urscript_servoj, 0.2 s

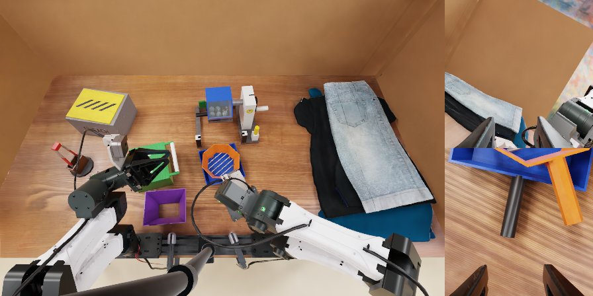R joints 61 53 33 -50 15 30, 135 -101 94, 41 16 -90, 45 -89 5, 39. L joints -3 55 10 89 66 -74, 179 93 315, 27 -92 29, -86 -9 50, 32. Camera -48 -50 805, 46 0 -89, 0 -100 0
servoj([1.0575, 0.9329, 0.5819, -0.8689, 0.2625, 0.5236]) # right
rq_move(149) # right
servoj([-0.0542, 0.9524, 0.1675, 1.5517, 1.1602, -1.2883]) # left
rq_move(170) # left

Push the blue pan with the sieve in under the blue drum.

servoj([1.2728, 0.9195, 0.5385, -0.8567, 0.4579, 0.8935]) # right
rq_move(146) # right
rq_move(169) # left
